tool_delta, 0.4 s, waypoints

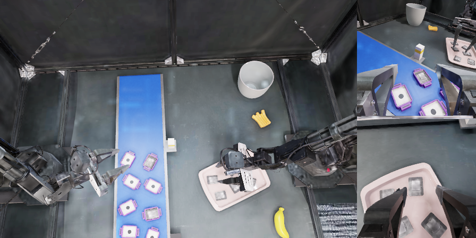R 137 970 208, -73 68 -7, -5 4 100, 42. L -178 875 233, 81 28 52, 57 -15 -81, 56. Camera 1019, 0 92 39, 100 0 0

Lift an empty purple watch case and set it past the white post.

R500491515501498500499 L442488512555480492499
